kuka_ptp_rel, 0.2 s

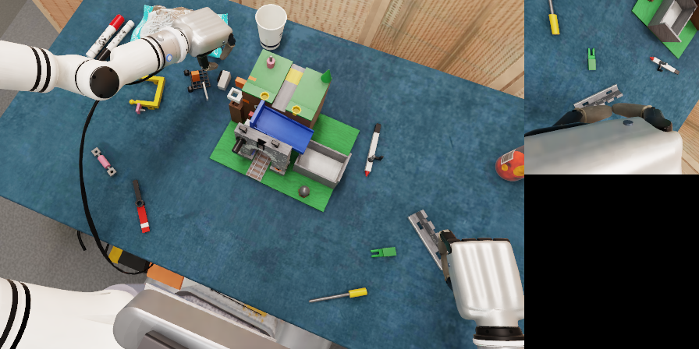R joints 30 -75 -35 -94 -84 110 -26, 292 -302 186, 32 19 -93, 80 48 37, 0, tips -4 84 121, -1 110 126, -9 86 77, -27 86 72, -46 90 69. L joints -54 -79 -16 -74 48 29 34, 524 223 111, 2 -12 -99, 95 -31 6, 14, tips -2 76 132, 0 116 139, 10 86 85, 28 87 81, 46 93 78. Camera 132 -46 767, 28 11 -95, 39 -92 0

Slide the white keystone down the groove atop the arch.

L: PTP_REL {A1 1.49, A2 -7.05, A3 -2.31, A4 9.72, A5 -2.87, A6 -1.47, A7 -4.98}
L: GRIP(21.1)
